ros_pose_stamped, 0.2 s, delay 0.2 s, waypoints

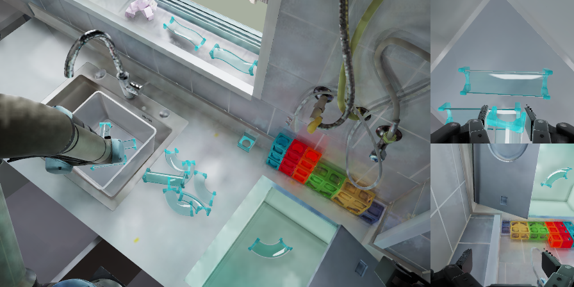R 377 -285 628, 48 -3 -87, 1 100 -3, 88. L 382 628 66, 19 -1 -98, -67 73 -13, 48. Camera 166 -47 1156, 39 27 -88, 56 -83 0
right_pose: {position: {x: 0.3767, y: -0.2854, z: 0.6284}, orientation: {x: -0.002, y: 0.968, z: -0.017, w: 0.250}}
right_gripper: {position: 0.0876}
left_pose: {position: {x: 0.3824, y: 0.6284, z: 0.0662}, orientation: {x: -0.363, y: 0.927, z: -0.037, w: 0.086}}
left_gripper: {position: 0.0476}

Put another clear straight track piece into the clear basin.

left_pose: {position: {x: 0.3824, y: 0.6294, z: 0.0597}, orientation: {x: -0.362, y: 0.927, z: -0.037, w: 0.086}}
left_gripper: {position: 0.0075}
